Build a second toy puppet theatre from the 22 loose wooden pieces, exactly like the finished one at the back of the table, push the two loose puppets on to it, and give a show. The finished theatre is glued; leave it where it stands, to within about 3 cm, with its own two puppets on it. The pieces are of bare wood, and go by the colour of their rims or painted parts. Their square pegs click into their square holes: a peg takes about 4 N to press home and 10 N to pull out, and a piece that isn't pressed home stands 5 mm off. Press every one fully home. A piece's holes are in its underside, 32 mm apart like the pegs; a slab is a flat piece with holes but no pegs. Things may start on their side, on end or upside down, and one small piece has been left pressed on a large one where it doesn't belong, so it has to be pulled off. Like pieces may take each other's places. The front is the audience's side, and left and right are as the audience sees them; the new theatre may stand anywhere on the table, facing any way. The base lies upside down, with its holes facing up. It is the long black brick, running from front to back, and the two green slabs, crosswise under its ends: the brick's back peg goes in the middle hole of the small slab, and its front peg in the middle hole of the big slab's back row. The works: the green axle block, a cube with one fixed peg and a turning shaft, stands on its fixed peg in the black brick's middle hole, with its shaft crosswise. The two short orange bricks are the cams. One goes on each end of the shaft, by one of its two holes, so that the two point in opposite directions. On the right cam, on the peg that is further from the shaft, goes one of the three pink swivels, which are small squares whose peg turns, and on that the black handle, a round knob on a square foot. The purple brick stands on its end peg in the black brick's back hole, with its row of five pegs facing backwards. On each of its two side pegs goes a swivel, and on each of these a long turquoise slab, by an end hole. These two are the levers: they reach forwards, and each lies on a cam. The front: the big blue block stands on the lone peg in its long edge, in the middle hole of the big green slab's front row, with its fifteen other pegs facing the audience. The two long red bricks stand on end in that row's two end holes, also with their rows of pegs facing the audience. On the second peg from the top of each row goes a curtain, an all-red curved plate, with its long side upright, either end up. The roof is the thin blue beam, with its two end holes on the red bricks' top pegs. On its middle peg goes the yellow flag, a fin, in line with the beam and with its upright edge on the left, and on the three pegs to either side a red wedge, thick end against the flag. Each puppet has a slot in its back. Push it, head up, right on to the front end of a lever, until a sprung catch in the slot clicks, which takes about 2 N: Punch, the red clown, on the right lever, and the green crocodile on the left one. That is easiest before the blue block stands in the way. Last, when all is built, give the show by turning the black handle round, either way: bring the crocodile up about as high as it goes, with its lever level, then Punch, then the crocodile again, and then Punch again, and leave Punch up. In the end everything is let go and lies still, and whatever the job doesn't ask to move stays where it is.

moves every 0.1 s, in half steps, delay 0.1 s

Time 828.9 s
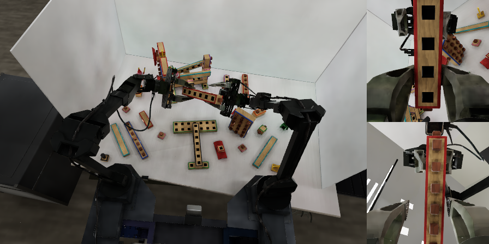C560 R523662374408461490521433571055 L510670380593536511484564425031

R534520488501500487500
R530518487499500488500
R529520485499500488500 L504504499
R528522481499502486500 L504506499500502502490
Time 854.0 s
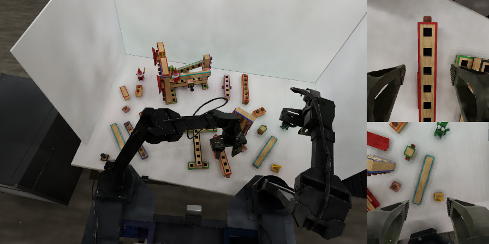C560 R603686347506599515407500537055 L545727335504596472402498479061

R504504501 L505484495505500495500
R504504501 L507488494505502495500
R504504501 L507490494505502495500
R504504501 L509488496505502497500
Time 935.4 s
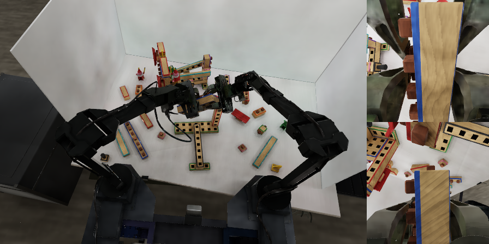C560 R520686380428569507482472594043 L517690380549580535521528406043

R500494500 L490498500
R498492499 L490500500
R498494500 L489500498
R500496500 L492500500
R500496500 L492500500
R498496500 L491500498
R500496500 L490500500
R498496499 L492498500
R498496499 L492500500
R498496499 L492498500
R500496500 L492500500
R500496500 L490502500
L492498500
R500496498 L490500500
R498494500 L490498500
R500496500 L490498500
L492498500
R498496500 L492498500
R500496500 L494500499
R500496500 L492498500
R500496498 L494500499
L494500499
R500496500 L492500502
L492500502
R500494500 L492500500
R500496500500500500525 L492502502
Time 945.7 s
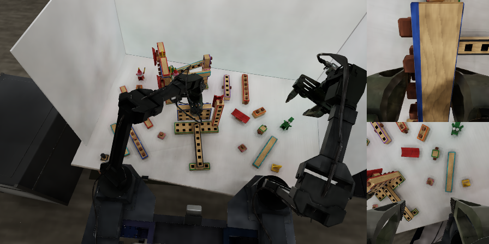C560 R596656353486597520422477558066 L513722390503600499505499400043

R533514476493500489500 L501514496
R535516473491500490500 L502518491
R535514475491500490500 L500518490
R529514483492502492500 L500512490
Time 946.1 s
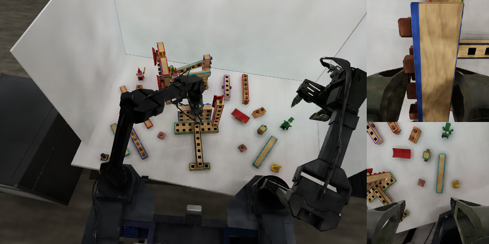C560 R600656349492598519419483557066 L514725391503600500505499400043

R521526493494498493500 L500504492
R516536496494496493500 L498502492
R515542501494494493500 L499500494
R515546501494494493500 L497500495
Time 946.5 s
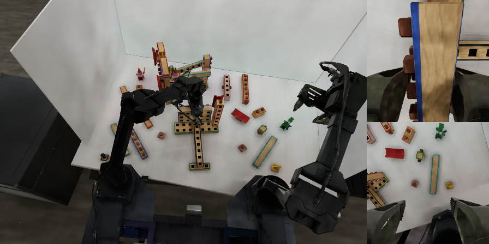C560 R602659347496598518418487556066 L514726390503600500505499400043

R513546503494492493500 L501496496
R511544504496492493500 L499496496
R511546502496492493500 L499498494
R509534502495494495500 L499498494
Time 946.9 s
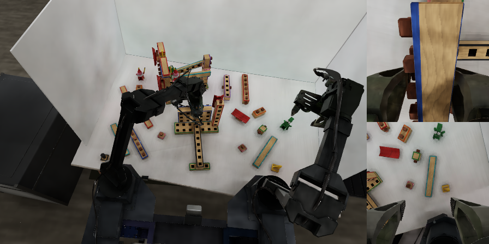C560 R603665346499598517415490552066 L514726390503600499506499400043

R508536500495494495500 L499498496
R506540501495494495500 L501496496
R505542505497494495500 L499498496
R503544503495492495500 L499498496
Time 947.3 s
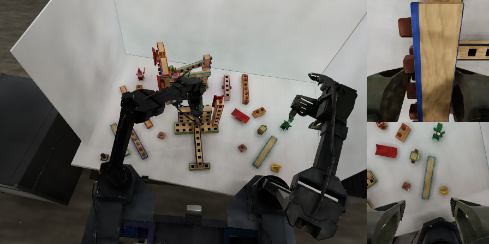C560 R603669346502598518413493549066 L514726390503600499506499400043

R505540503495492495500 L499498496
R504540501495494495500 L501496496
R505536503495494495500 L497498497
R505534503495494497500 L499498496
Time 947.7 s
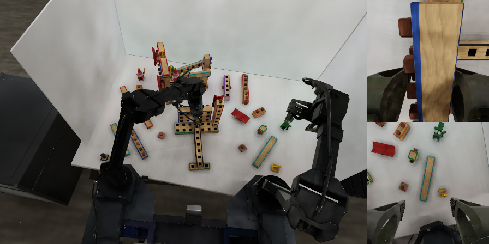C560 R603674346503598518411495546066 L514726390503600499506499400043

R504530501495494497500 L501498496
R504528501495496497500 L501496496
R504526501 L499498496
R504526501495496497500 L499498496
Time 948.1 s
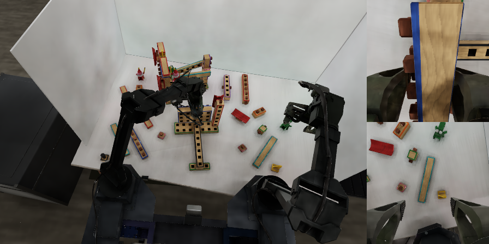C560 R602678346504598518410496543066 L514726390503600499506499400043

R504524501495496497500 L497498497
R506522501495496497500 L499498494
R504522501 L500496498
R506524501495496497500 L500496498
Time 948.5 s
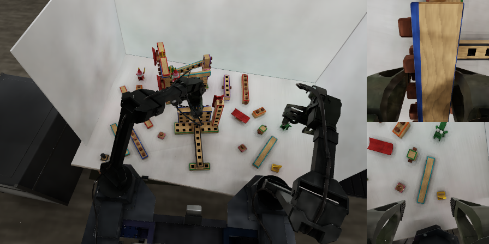C560 R602680346505598518409497542066 L514726390503600499506499400043

R504524499495496497500 L504494499
R504524499495496497500 L501496496
R504522501 L502494500
R504522499495496497500 L500494500
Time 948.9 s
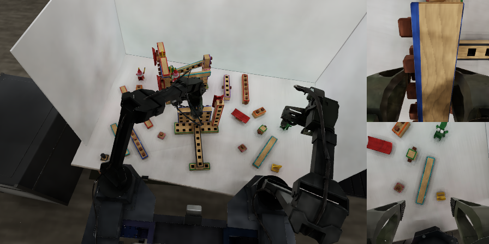C560 R602682346506598518409498541066 L514726390503600499506499400043

R504524501495496497500 L501496496
R504524501496496499500 L500496498
R504522501495496497500 L500496500
R504520499 L501496498
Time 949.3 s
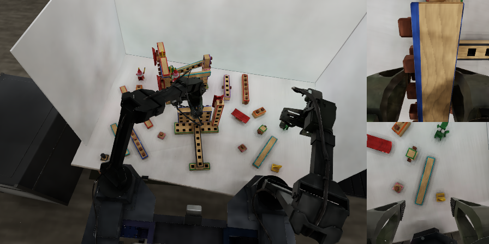C560 R602684346507598519408499539066 L514726390503600499506499400043

R504516501 L500494498
R506512501 L501494498
R506514499 L503494497
R506512501 L502494500
R506512501 L501496498
R506512501 L501496498
R506512501 L502496500
R506512501 L502494500
R506512499 L500496498
R506512501 L502496500
R506512501 L500496498
R506512501 L503494497
R506512501 L501496498
R506512501 L501496498
R506512501 L501496498
R506512501 L501494498
R504512501 L501496498
R506512501 L500496500
R506512501 L500494498
R504510501 L502494500
R506512499
R506512501 L501496498
R506512501 L502494501
R506510501 L501498498
R506512501 L502496500
R506514501 L506498499
R506512501 L508502498
R506512501 L508504498
R506512501 L506506501
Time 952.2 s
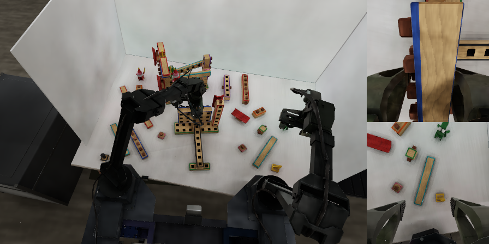C560 R602684346507598519408499538066 L514727389503600499506499400043

R506512501 L507506503
R506512501 L509506504502500501490
R506512501 L514502505
R506514499 L510504506
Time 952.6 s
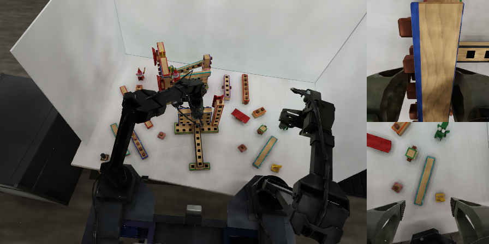C560 R602684346507598519408499538066 L514728389502600498506498400043

R506512501 L510504506
R506512499 L505506505
R506512499 L505508503
R506512501 L503504503
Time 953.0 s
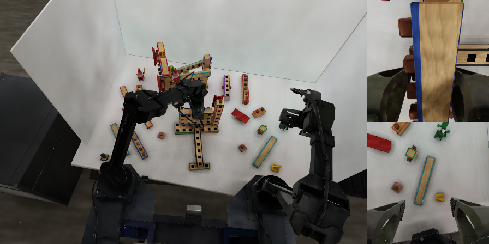C560 R602684346507598519408499538066 L515729389502600499506499400043

R506512501 L502506501
R506512501 L499508502
R506514499 L500508500
R506512501 L500508500
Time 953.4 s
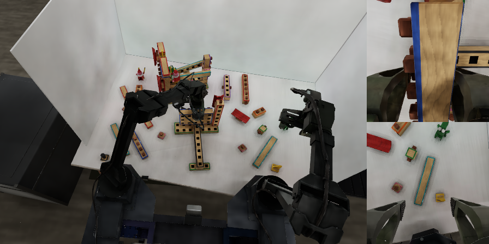C560 R602684346507598519408499538066 L516730389502600500506500400043

R506512501 L500510498
R506512501 L500508500
R506512499 L498510499
R506512501 L501510498
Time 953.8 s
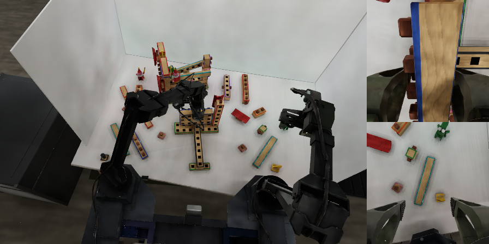C560 R602684346507598519408499538066 L516731389502600500506500400043

R506512501 L498510499
R506512499 L500510498
R506512499 L498510499
R506512501 L497512497
R506512501 L500500500
R506512501 L500500500
R506512501 L500500498
R506512501 L502498500
R506512501
R506512501 L497506497
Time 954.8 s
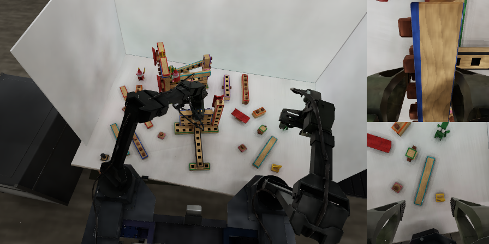C560 R602684346507598519408499538066 L516732389502600500506500400043

R506512501 L496516493499500502490
R504512499 L503514487
R506512501 L508512482499502502490
R506512501 L513514476
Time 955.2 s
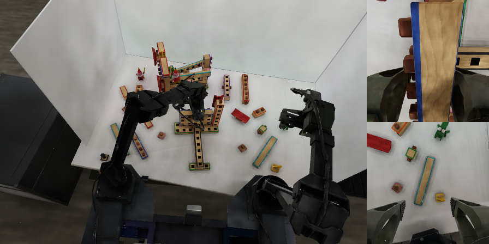C560 R602684346507598519408499538066 L516732389502600500506500400043

R506512501 L516514472
R506514499 L519516469496502499490
R506512499 L524514464496504499490
R506512501 L530512462495506497490
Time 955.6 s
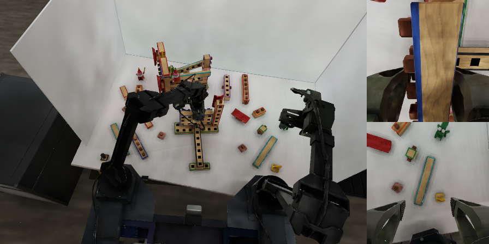C560 R602684346507598519408499538066 L516732389501600501507501400043

R506514501 L533514457493506497490
R506512501 L533514457496506499490
R506512501 L526514461496506501490
R506512501 L513512474
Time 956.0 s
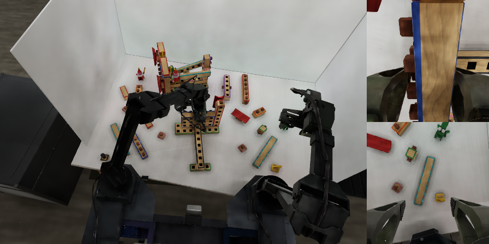C560 R602684346507598519408499538066 L519733386502600500505500400043

R506512499 L500508492499502502490
R506512501 L492506502
R506512501 L493506504500500502490
R504514499 L489508505
R506512501 L485508506501498504490
R504514499 L482510510
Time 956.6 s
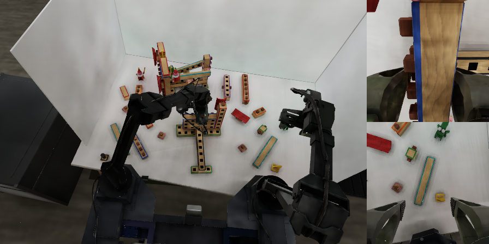C560 R602684346507598519408499538066 L520733384502600500504499400043

R506512501 L473512517501496506490
R506512501 L472514519501496506490
R506512499 L468514522501496506490
R506512501 L467520518499496506490
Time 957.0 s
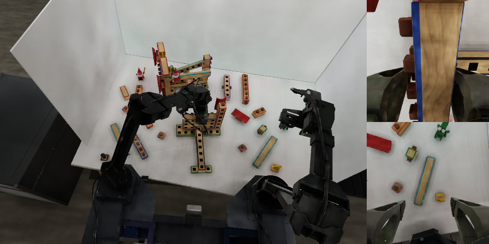C560 R602684346507598519408499538066 L519733384501600500504500400043

R506512501 L464528514497496507490
R506512501 L463534511497496507490
R506512501 L461536507496496509490
R506512501 L465532510496496507490
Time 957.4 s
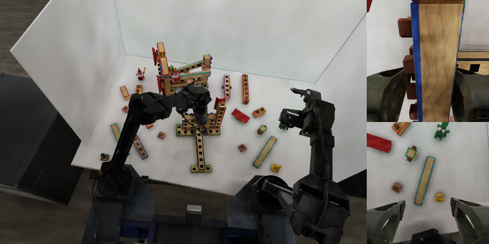C560 R602684346507598519408499538066 L519735385501600500504500400043

R506514499 L460536505496496509490
R506512501 L458540504494496510490
R506512501 L460544503494496510490
R506512501 L459544501494496510490
R506512501 L458542504494496510490
R506512501 L460540503494496510490
R506514499 L458542504494496510490
R506512501 L465530508497496507490
R506514501 L470520511499496504490
R506512501 L476508520500496502490
R506510499 L480502521502496501490
R504510499 L481502523
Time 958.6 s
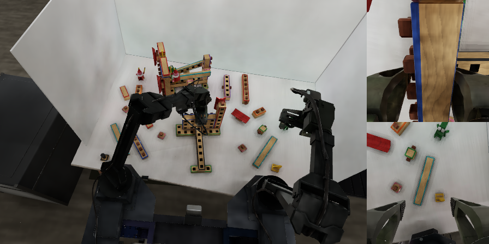C560 R602685346507598518408500538066 L519735385501600501504500400043

R502510500 L480504519
R504508501 L478502521
R504510499 L478504521
R504510499 L476504522
R504508499 L478504521
R502510500 L478504521
R504508501 L478506520
R504508501 L478504520
R504508501 L481502523
R504510499 L480504519
R504510499 L478504520
R504508499 L478504520
R504510499 L478504520
R504508501 L478506520
R504510499 L480504519
R502510500 L478506520
R504510499 L478504521
R504510499 L478504521
R504510499 L478504521
R504508501 L478504521
R504508501 L477506518
R504506499 L480504521
R504504501 L476504522
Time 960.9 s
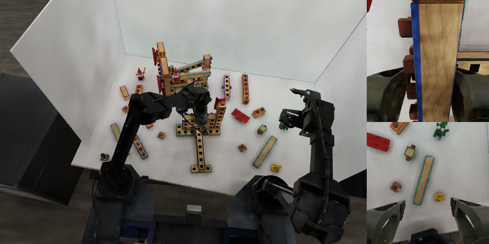C560 R602685346507598517408500538066 L519735385501600501504501400043

R502506501 L480502521
R501508512499494502500 L478506520500496502525
R497512523499488502500 L480504521502496501525
R497512530499486502500 L480504519500496502521
